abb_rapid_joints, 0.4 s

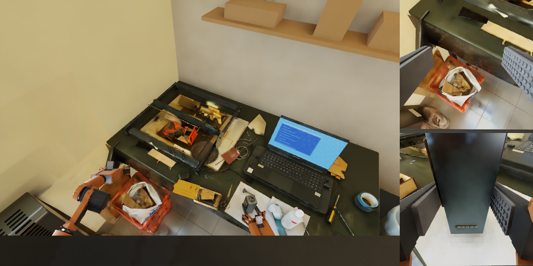R joints 91 -82 -115 -43 26 -26 -10, 402 -235 71, 91 15 -38, 16 -99 0, 46. L joints -80 -89 104 -100 16 46 -19, 546 393 198, 72 1 -70, 0 -100 -2, 73. Torso joints 210. Base. Camera 55 1 1013, 66 0 -75, 0 -100 0
T_ROB_R: MoveAbsJ [91.4,-81.7,-114.7,-43.5,25.6,-25.9,-9.8], vmax, fine, tool0;
T_ROB_R: g_MoveTo 46.2;
T_ROB_L: MoveAbsJ [-79.7,-88.8,104.1,-100.3,16.1,46.1,-19.4], vmax, fine, tool0;
T_ROB_L: g_MoveTo 72.5;
Set_torso [210.0];
Set_base [0.0,0.0,0.0];

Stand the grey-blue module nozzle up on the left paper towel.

T_ROB_R: MoveAbsJ [92.3,-81.9,-115.3,-41.3,25.4,-27.2,-9.0], vmax, fine, tool0;
T_ROB_R: g_MoveTo 1.0;
Set_base [-0.2,0.0,0.0];
